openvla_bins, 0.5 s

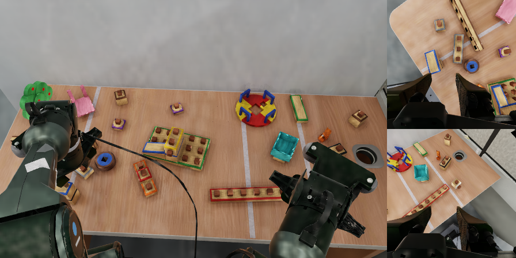R 230 142 599, 29 23 93, 78 51 -37, 52. L -266 96 683, -18 52 83, 55 -65 53, 52. Camera 712, 0 -58 -81

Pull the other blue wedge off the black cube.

128 128 128 128 128 128 135 121 138 128 134 103 99 136
